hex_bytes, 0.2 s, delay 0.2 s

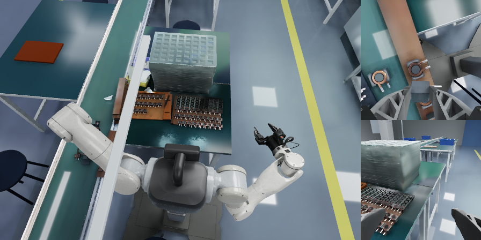R 450 984 511, -27 26 93, 96 1 28, 82. L -448 1154 451, 18 98 3, 90 -15 -42, 21. Camera 1243, 1 87 49, 100 -2 0

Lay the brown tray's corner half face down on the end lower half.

8008008008008008000006DA84E844826520679E2F
